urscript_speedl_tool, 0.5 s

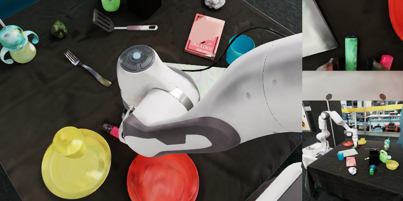R -32 669 285, 0 100 0, -40 0 -92, 54. Camera 696, -1 89 45, 100 1 0

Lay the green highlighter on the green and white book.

speedl(in_tool([0.001, 0.000, 0.003, 0.00, 0.00, 0.00]), a=5)
rq_move(84)
